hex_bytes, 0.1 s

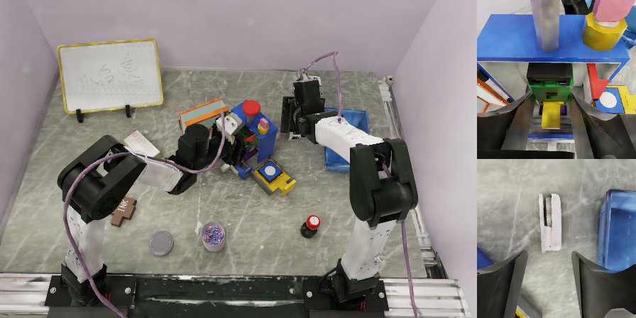R 208 853 638, 5 69 72, 100 -3 -4, 61. L 44 836 567, 75 16 64, 65 0 -76, 46. Camera 938, 3 86 52, 100 -4 0

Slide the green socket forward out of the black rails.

7F781E7A07FD7C28465287F27FD7A7809805800A1F
